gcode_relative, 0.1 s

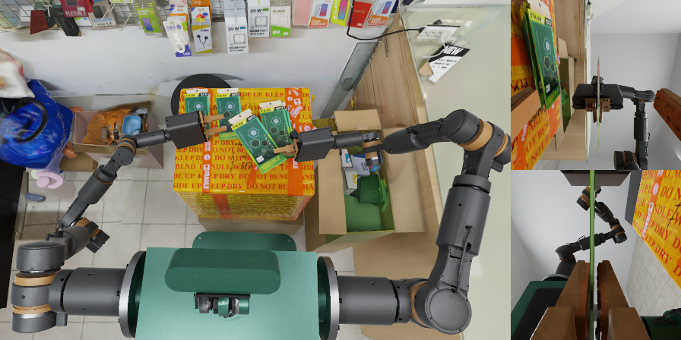R 389 -105 127, -21 98 -1, 0 -1 -100, 4. L 475 68 125, 27 -96 0, 0 0 100, 72. Camera 30 -41 1020, 32 0 -95, 3 -100 1

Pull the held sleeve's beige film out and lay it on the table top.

T1 G91 G1 X0.0 Y0.0 Z0.0 A0.0 B0.0 C0.0 S0.0
T2 G91 G1 X1.1 Y-6.2 Z1.2 A0.0 B0.0 C0.0 S55.3
